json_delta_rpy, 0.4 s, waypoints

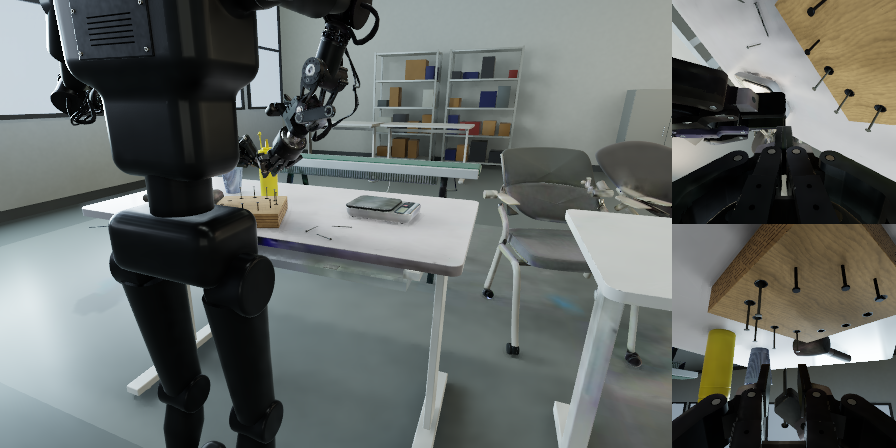R 327 16 141, 33 70 -64, -90 43 0, 25. L 333 43 159, 45 -70 -56, 34 71 -62, 2. Camera -575 -596 339, 87 39 -31, 41 -91 0

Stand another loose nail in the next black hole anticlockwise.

{"right": {"position": {"x": -32.3, "y": -87.5, "z": -5.2}, "rotation": {"roll": -15.4, "pitch": 7.5, "yaw": -1.7}}, "left": {"position": {"x": -5.1, "y": 70.7, "z": -2.7}, "rotation": {"roll": 15.6, "pitch": -10.8, "yaw": -13.3}, "grip": 0.00}}
